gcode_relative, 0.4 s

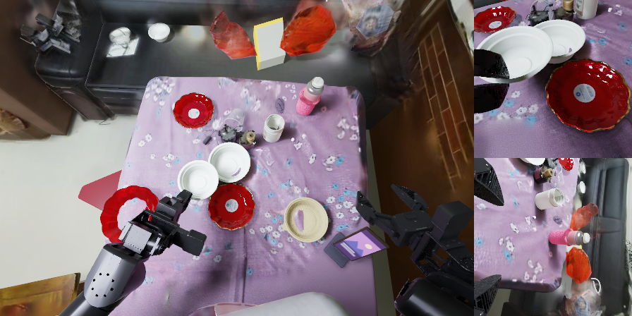R 381 -331 244, 79 22 -57, 27 -96 -1, 92. L 336 188 108, 53 -19 -82, -77 29 -57, 4. Camera 208 22 887, 33 3 -94, 9 -100 0

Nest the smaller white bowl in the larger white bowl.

T2 G91 G1 X2.6 Y-2.6 Z-0.5 A0.0 B0.0 C0.0 S0.6
